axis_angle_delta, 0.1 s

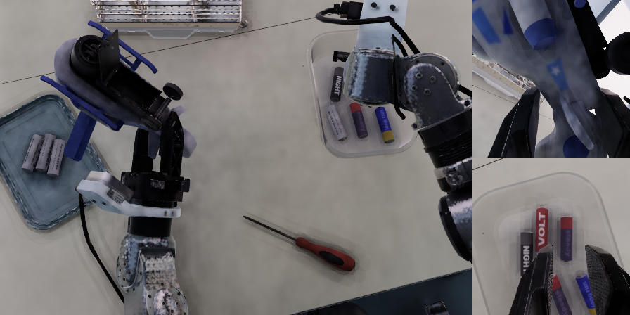R 387 -198 60, 45 -33 -83, -41 -90 14, 25. L 355 79 107, 90 -29 31, -43 -62 66, 40. Camera 87 50 700, 33 -7 -94, -22 -98 0

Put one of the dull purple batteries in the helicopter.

right position: 0.0 0.0 0.0; gripper: 2.5
left position: -0.4 -1.5 0.8; rotation: -0.53 -0.49 -0.69 2.9; gripper: 0.0
